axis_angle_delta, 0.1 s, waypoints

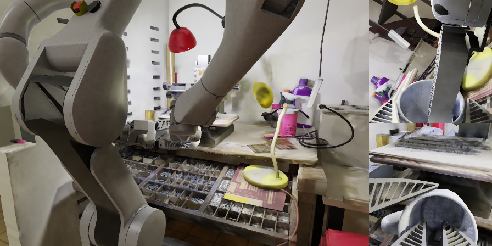R 190 -78 72, 84 36 -41, 40 -92 0, 16. L 180 -73 84, 63 -77 -9, -46 -27 -84, 83. Camera -619 -460 320, 88 43 -21, 43 -90 -1

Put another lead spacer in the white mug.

right position: 0.0 0.0 0.1; rotation: 0.25 -0.92 0.31 0.5; gripper: 1.8
left position: 0.0 0.1 0.0; rotation: -0.84 -0.16 0.51 0.5; gripper: 4.3
